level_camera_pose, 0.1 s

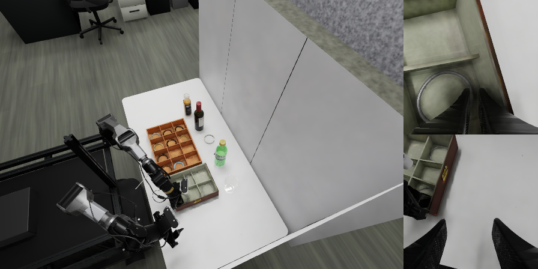R -102 927 178, 49 79 36, 59 1 -81, 50. L -106 1097 315, 36 90 -24, 5 -28 -96, 9. Camera 1133, 0 83 55, 100 0 0
R474732294549579536559501419050 L474774329536590476505472404009

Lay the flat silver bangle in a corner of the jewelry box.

R474732294549580536559501419050 L474772329537590476505472404009
